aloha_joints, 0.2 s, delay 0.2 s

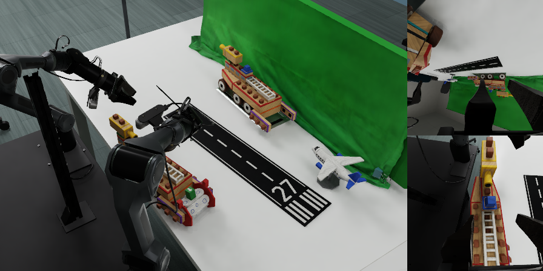R joints 35 86 -58 41 59 -88, 179 -25 148, -15 57 -81, 97 23 -2, 90. L joints 23 54 -23 -58 46 -97, 237 253 132, 66 -39 -64, 44 90 -9, 52. Camera -192 -832 994, 41 62 -67, 84 -55 0
[0.402, 0.945, -0.398, -1.006, 0.811, -1.688, 0.53, 0.604, 1.498, -1.004, 0.711, 1.038, -1.543, 0.90]

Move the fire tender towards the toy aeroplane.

[0.402, 0.945, -0.398, -1.006, 0.811, -1.688, 0.53, 0.539, 1.489, -0.887, 0.775, 1.002, -1.699, 1.00]
